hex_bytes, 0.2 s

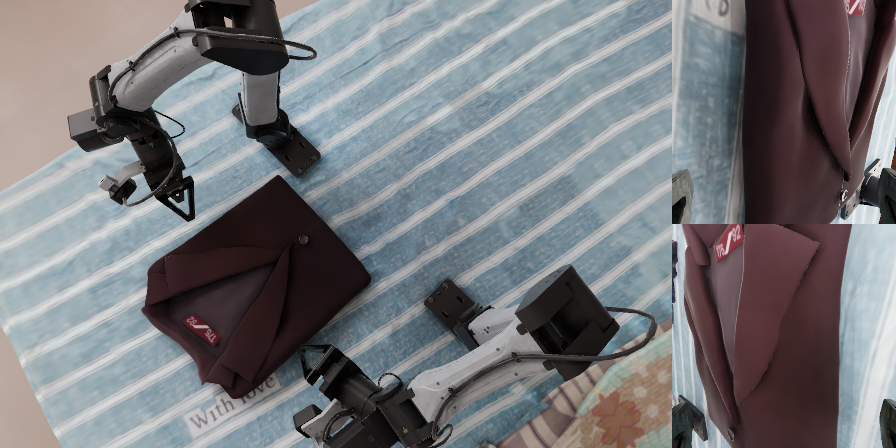R -274 946 222, 29 65 -70, -42 74 52, 91. L -28 950 -55, -61 68 40, -49 -72 48, 91. Camera 1245, 0 98 19, 100 0 0

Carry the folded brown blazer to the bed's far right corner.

7B98F18D189B7E08421527CB7329037587BE7D4153
